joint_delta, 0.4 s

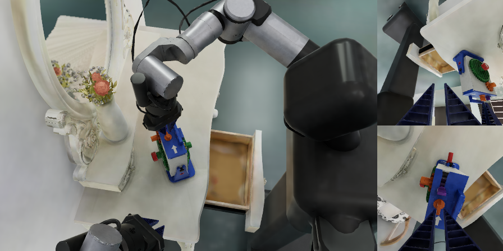R joints -106 -53 84 -84 -106 83 11, 417 -125 252, 3 -4 -100, -72 -69 1, 16. L joints -87 64 -75 -68 129 89 9, 387 170 250, -27 -42 -87, 84 -54 0, 20. Camera 280 334 1124, 7 -49 -87, -99 -14 0

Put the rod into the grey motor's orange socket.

R515494472492528514337499 L500500500500500500500501
